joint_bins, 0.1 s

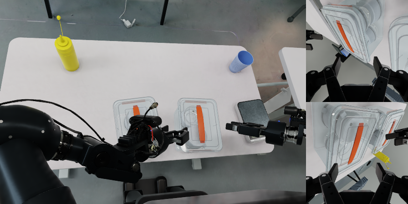R joints 92 -67 -50 112 -55 0 24, 285 -196 215, 35 72 -60, -23 69 69, 73. L joints -71 24 26 -115 50 31 15, 280 -6 194, 39 -71 -59, 28 70 -66, 71. Camera 138 200 851, 34 -18 -92, -7 -98 17

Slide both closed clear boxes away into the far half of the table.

121 129 127 134 126 118 129 254 136 136 135 123 137 137 122 255
